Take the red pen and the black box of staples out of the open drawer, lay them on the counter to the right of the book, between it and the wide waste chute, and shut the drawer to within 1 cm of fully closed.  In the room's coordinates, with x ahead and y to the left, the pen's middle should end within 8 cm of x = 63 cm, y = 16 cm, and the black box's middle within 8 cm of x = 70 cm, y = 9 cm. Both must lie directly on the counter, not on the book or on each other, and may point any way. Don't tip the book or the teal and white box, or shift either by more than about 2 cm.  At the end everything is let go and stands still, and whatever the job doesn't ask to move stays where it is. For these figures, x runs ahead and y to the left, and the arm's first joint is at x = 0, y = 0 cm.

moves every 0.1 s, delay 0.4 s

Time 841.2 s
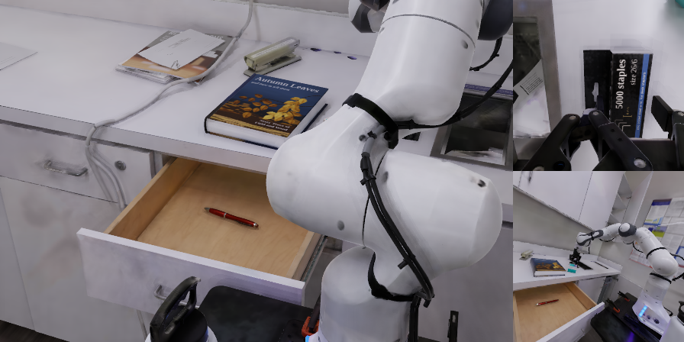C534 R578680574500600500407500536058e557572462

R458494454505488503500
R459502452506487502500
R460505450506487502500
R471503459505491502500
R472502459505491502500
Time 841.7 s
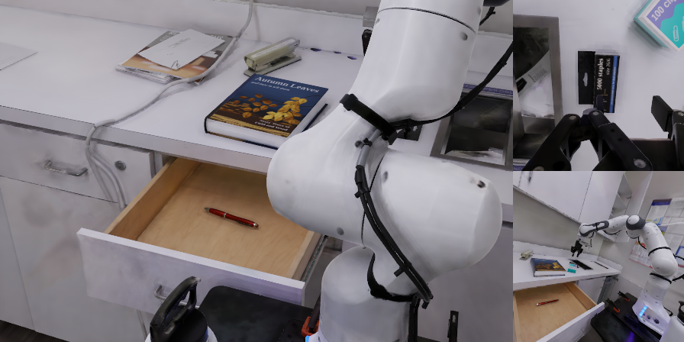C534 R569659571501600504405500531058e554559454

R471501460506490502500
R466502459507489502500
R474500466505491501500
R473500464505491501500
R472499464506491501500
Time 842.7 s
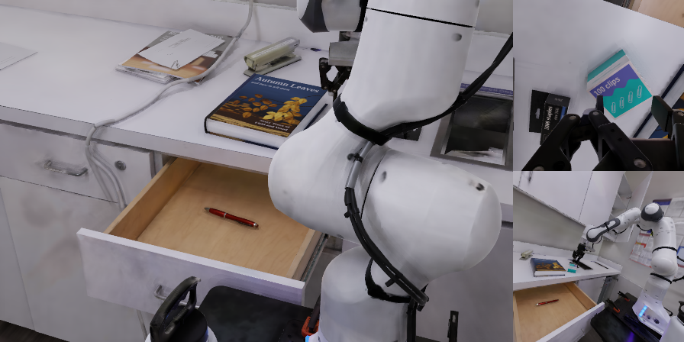C534 R545664550498599514400496508058e546542437

R479498469506492500500
R479498468506492499500
R478498468507491500500
R473499465508490500500
R481497471506492499500
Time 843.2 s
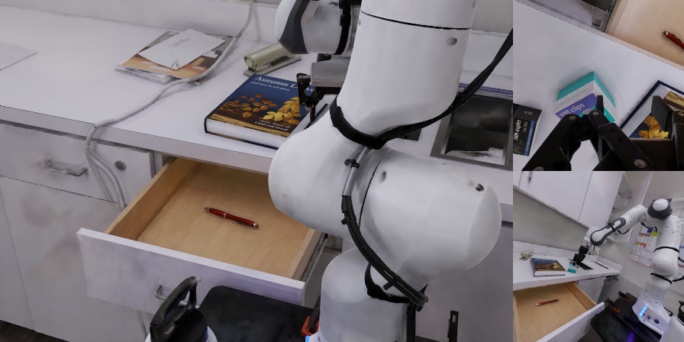C534 R533667540494598519400495498058e541538431

R481497470506492498500
R480497470507492498500
R475498467508490499500
R483497473507493498500
R483498473507492498505
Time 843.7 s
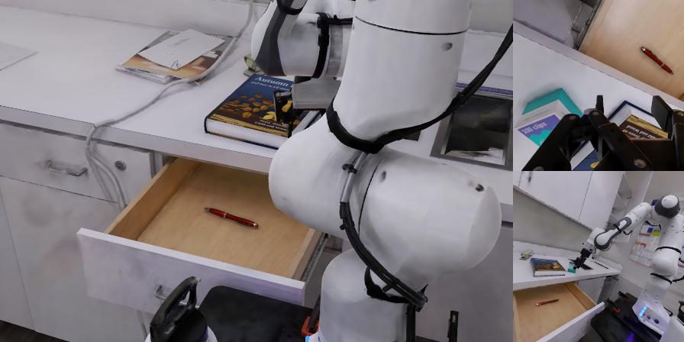C534 R521669531491597524401494487058e536535426

R482500473508491497505
R476502470509490498500
R484501476507492497500
R486508480507492497500
R488515485508492496500
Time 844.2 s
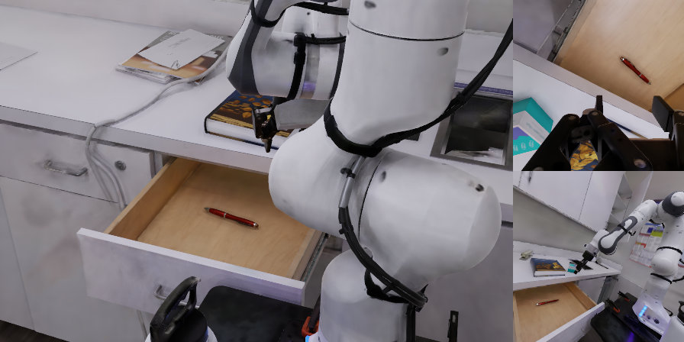C534 R510671521487595528403494477062e532533421

R483524486508491497500
R483536492506493498500
R487544500504495499500
R493547507503497499500
R499539511
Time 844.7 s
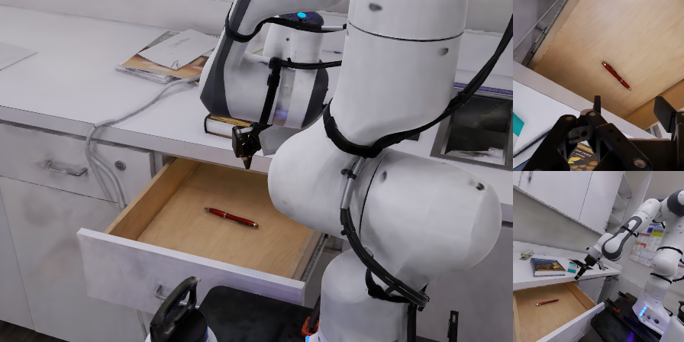C534 R500675513485593534406497467064e529534422

R501534516
R503528519
R503524519
R504521517
R504519515
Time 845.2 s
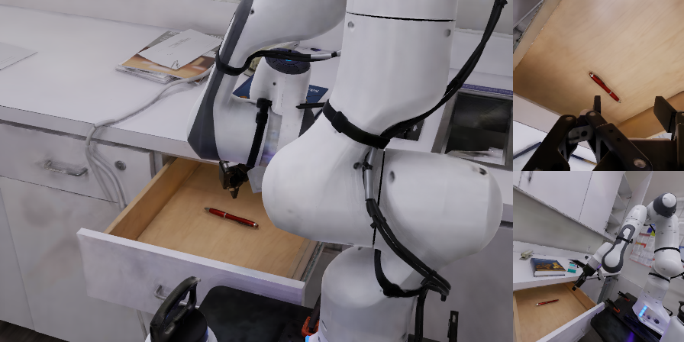C534 R495688510483592535408498462064e529540437

R504516513
R504513512502500498500
R505512512502499498500
R505511512502499498500
R506511512502499497500
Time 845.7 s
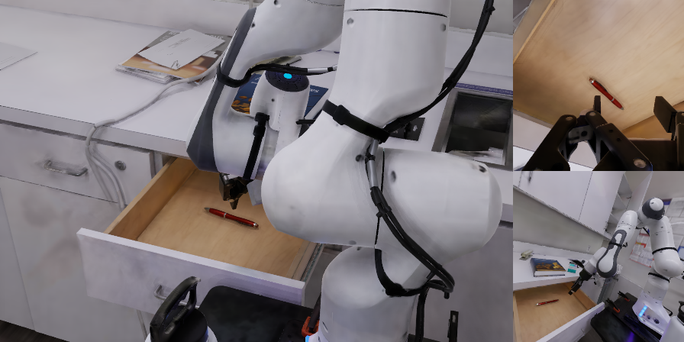C534 R494696513483592535407497462064e530547446

R506508510503499497500
R505506509503499497500
R505503508503499497500
R506502507502499497500
R506501507502499497500
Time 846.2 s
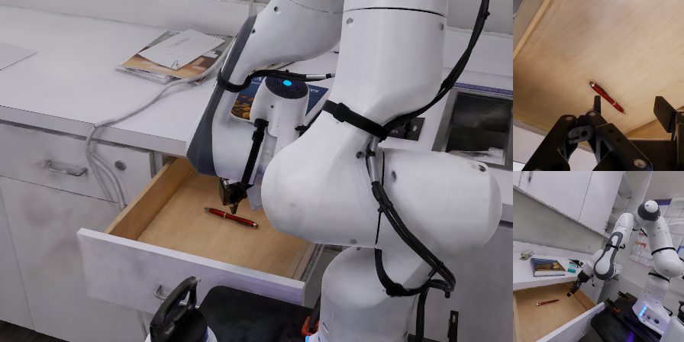C534 R494700515482592535407496463064e530550450

R507501507502499497500
R506501506
R504501504
R502501502
hold
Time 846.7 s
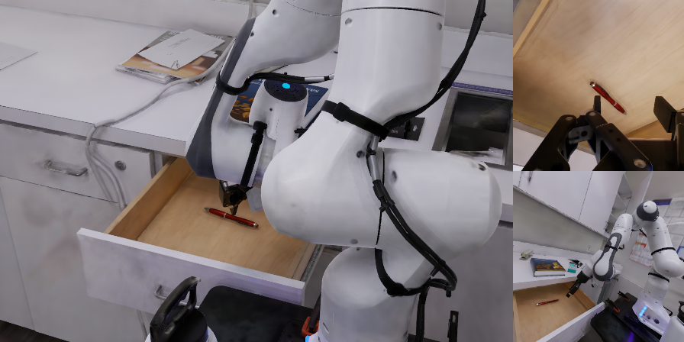C534 R494701516483592536408498462064e530552452

hold
hold
hold
R498511509
R496522519
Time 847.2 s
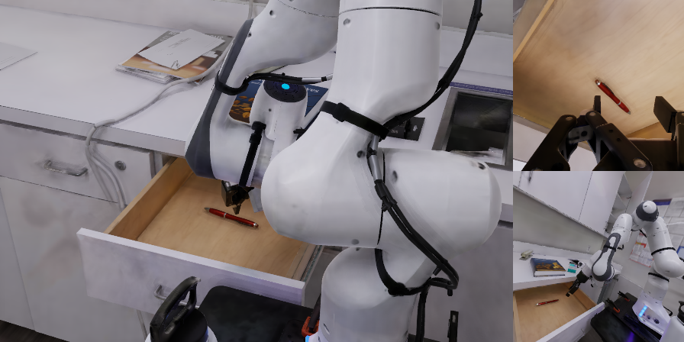C534 R495701517485592537408500462064e529552452

R494532527
R493540532
R493542533
R493540531
R494531525
R495525521
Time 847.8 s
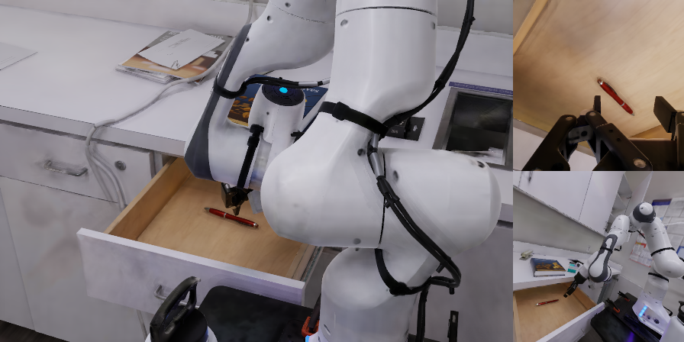C534 R495705521485592537408500462064e528556456

R496520518
R496517516
R496515513
R496513511
R496511509
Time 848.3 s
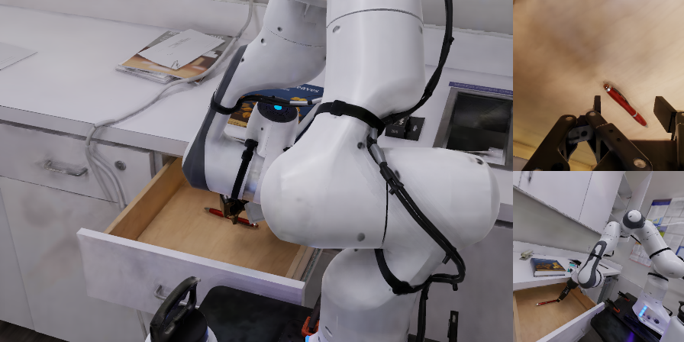C534 R494717530485592537407500462064e526568465

R497510508
R497510507
R497510506
R497508504
R497506503
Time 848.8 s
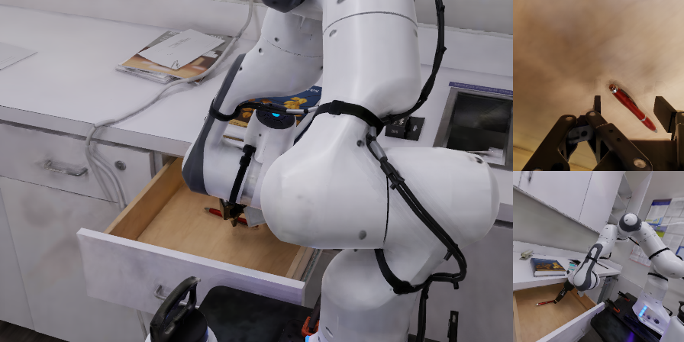C534 R494722535486592538407501463064e525573468

R497504501
R497502500
R497502500
R497501499
R497501499
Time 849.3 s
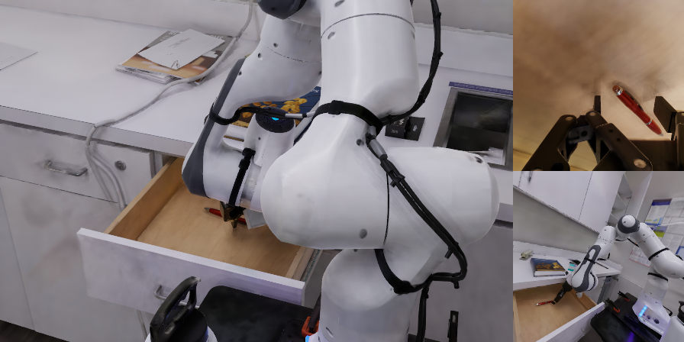C534 R494724537486591538407501463064e525576469

R498501499
hold
hold
hold
hold
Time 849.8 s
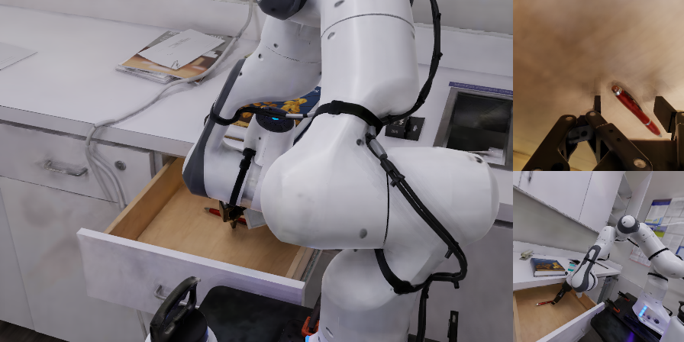C534 R493725537485592537408501461064e525576469

R500499500500501501460
R501499500500501501460
R501499500500501501460
R501499500500500501460
R501499499500500500460
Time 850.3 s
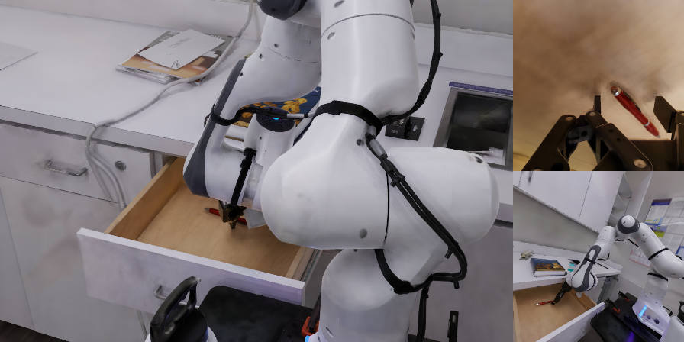C534 R493725537485592537408500461062e525576469

R500500499500500500471
R499500498500500500481
R498500498500500500486
R498500498500500500486
R499500498500500500486
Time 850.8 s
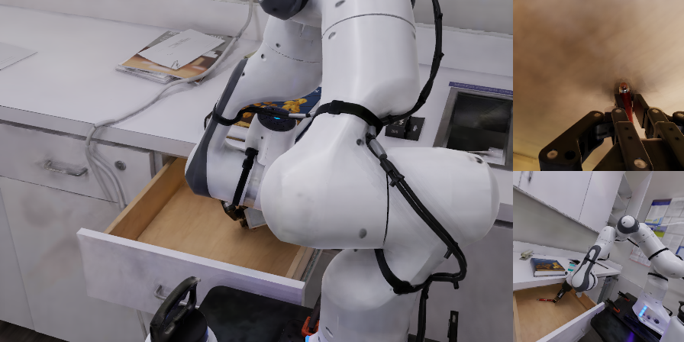C534 R493725537485592537408500462017e525576469

hold
hold
hold
hold
R501494494
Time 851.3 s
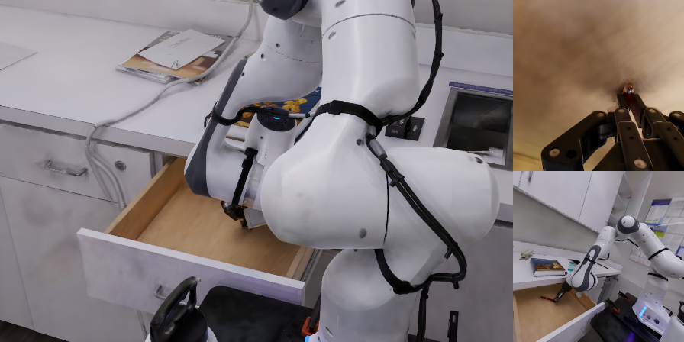C534 R493725537484592537408499462014e525576469

R501488489
R500475477
R501463466
R501452459
R502446455
R504443453
R505443452
R506442453
R506442454
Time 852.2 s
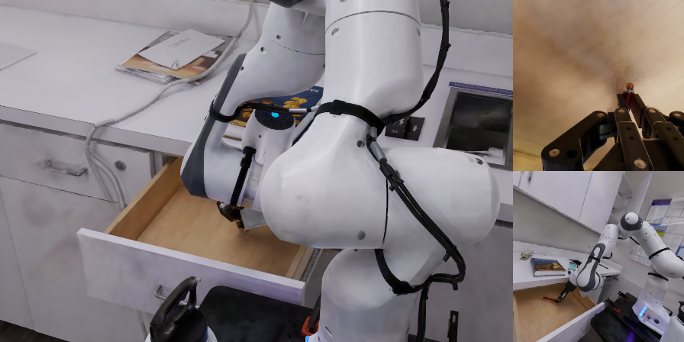C534 R491719528483592536408498461014e526570465

R507437458
R507432461
R509424471
R511417479
R518424495502502497490
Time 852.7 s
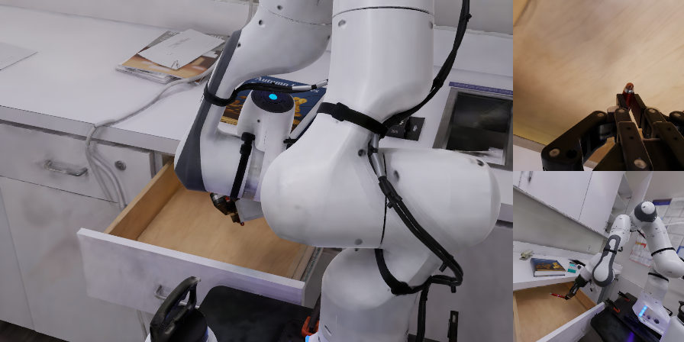C534 R489703513483592536408498460014e526553452

R526441501503501496490
R532463500501501495490
R527475504502501496490
R523480506503501498490e512495484
R524481508504501498490e516497491
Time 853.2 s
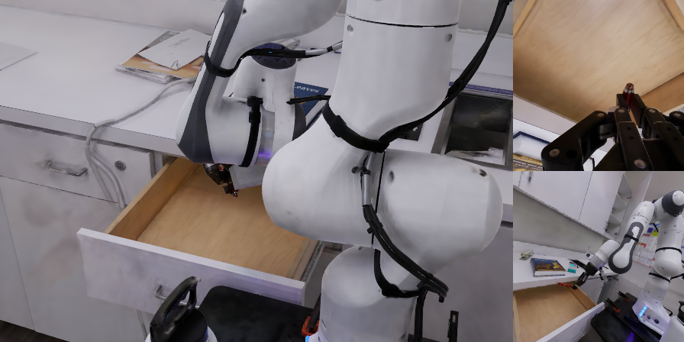C534 R487679506480591537408496461014e527536428

R518483509503502498490e515499495
R512483512502501499490e531501498
R506481513498501498490e572507496
R504482514498501498490e569507496
R502484516498501498490e567507496
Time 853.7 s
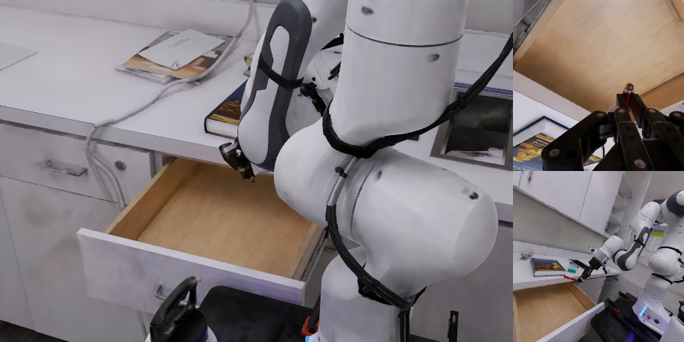C534 R495673504482591538409499460014e531532418

R500482518e564507496
R497475524e558507494
R497471528504501503490e547505492
R497473526505500503490
R497480521504500502490
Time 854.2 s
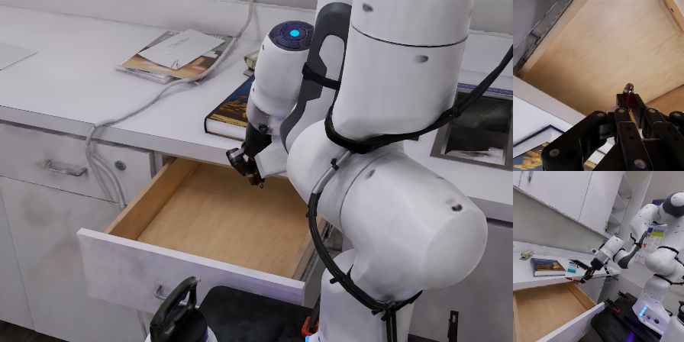C534 R498675501486593534408500460014e536532418

R497486516504499501490
R497488515504499500490
R498489515504499500490
R499490514503499500490
R500493510
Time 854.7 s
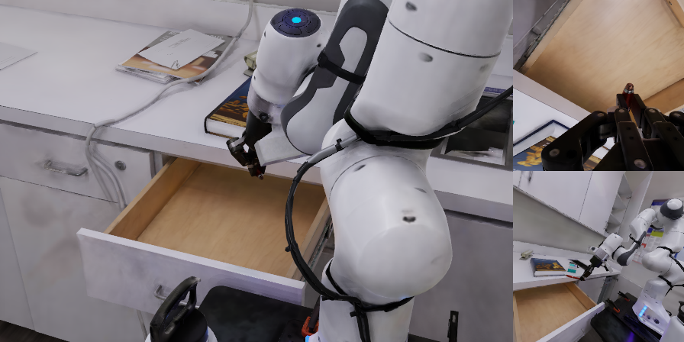C534 R498671504484593534408498462014e548534416

R500497505
hold
hold
R501502498
R501501499
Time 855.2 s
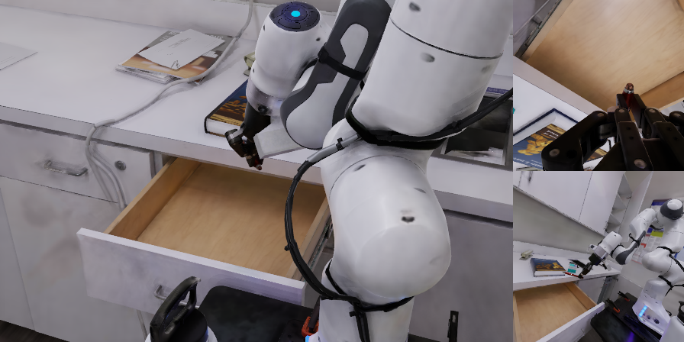C534 R497668507484592537408499460014e549534416

R500501499
hold
hold
hold
hold
R513498507
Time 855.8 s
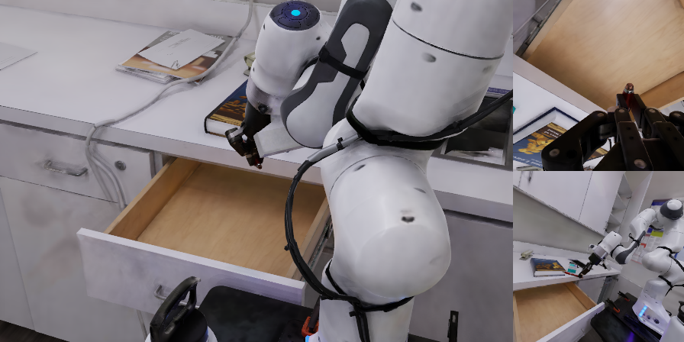C534 R497668508484592537408499460014e550534416

R525495514500498500490
R536491522500497500490
R528491519500497502490
R528490520500497503490
R528490520500496503490
R532490523500496502490
R524492518500497502490
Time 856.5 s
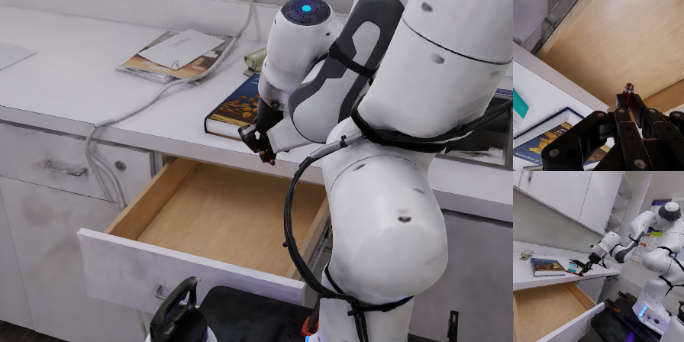C534 R505667511486592537408502460014e556536415

R524492519499497503490
R526492519499497503490
R532491523499496502490
R524492518499497503490
R525492519499497503490
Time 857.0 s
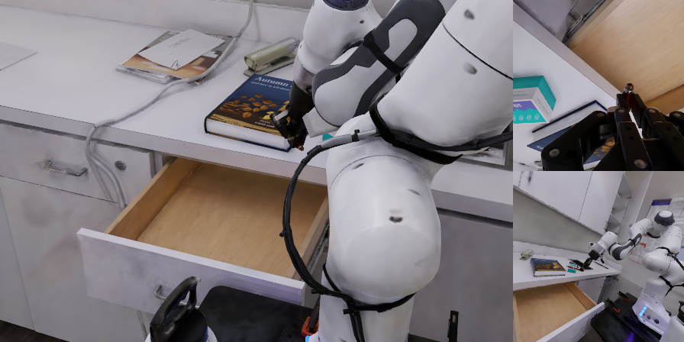C534 R517665519484592537410502457014e571542413

R526492520499497503490
R532491523499496502490
R524493518499497502490
R525493519499497503490
R526493520499496503490
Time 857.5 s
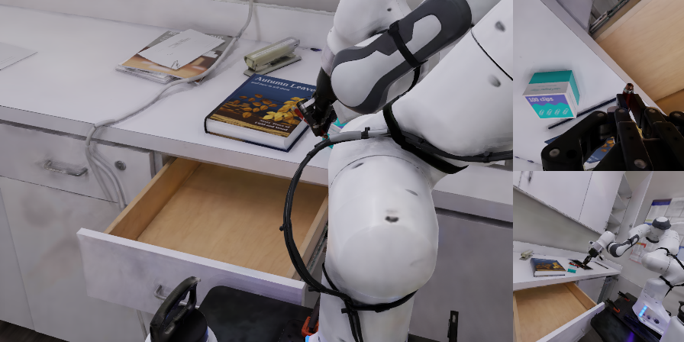C534 R529662525483592536411502455014e581548410

R532492523499496503490e515516502
R524493519499497503490e511512502
R525493520499497502490
R525494521499496502490
R530494524499495502490
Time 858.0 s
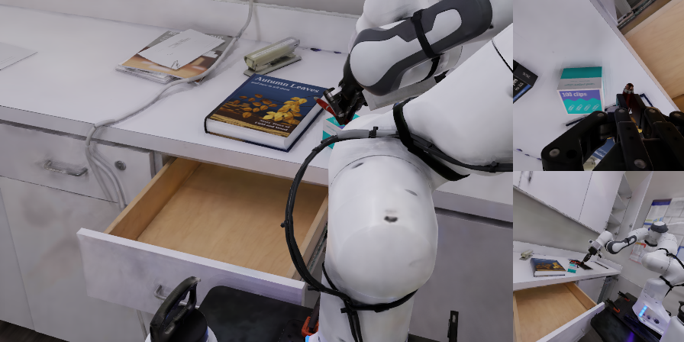C534 R542660533483592536412502453014e588554409

R521495521499496502490
R521504522499496503490
R520512522499495503490
R524518525499495503490
R519528522499496503490
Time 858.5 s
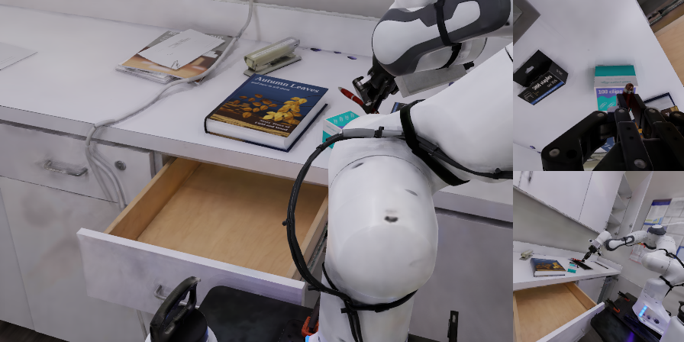C534 R555658539482592535413502451014e593560409

R513537519499497503490
R506541515499497502490e504520527
R501532513e501514523
R498527512
R497521510
